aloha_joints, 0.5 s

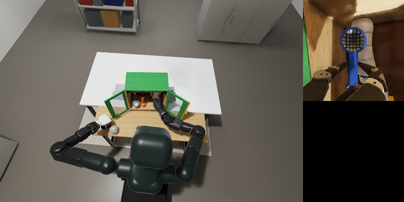R joints -61 -31 68 -7 -105 -3 35, 562 -45 158, 95 -8 -30, 11 99 9, 17, tips 21 74 203, 16 113 201, 3 69 135, -20 76 137, -43 84 138. L joints -21 79 -44 -20 28 0 -16, 334 352 42, -4 -12 -99, 88 -48 2, 16, tips 7 92 184, 9 131 179, 20 97 133, 42 104 129, 65 111 125. Camera -82 -16 1277, 49 2 -87, 9 -100 2
[-0.361, 1.381, -0.763, -0.351, 0.488, 0.004, -0.288, 0.18, 0.007, 0.092, 0.184, 0.009, 0.131, 0.179, 0.020, 0.097, 0.133, 0.042, 0.104, 0.129, 0.065, 0.111, 0.125, -1.068, -0.543, 1.185, -0.114, -1.824, -0.058, 0.608, 0.18, 0.021, 0.074, 0.203, 0.016, 0.113, 0.201, 0.003, 0.069, 0.135, -0.020, 0.076, 0.137, -0.043, 0.084, 0.138]

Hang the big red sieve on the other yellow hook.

[-0.328, 1.358, -0.786, -0.694, 0.877, 0.209, -0.361, 0.00, 0.007, 0.092, 0.184, 0.009, 0.131, 0.179, 0.020, 0.097, 0.133, 0.042, 0.104, 0.129, 0.065, 0.111, 0.125, -1.140, -0.571, 1.232, -0.142, -1.743, -0.127, 0.664, 0.41, 0.021, 0.070, 0.204, 0.017, 0.120, 0.202, 0.003, 0.069, 0.135, -0.020, 0.076, 0.137, -0.043, 0.084, 0.138]
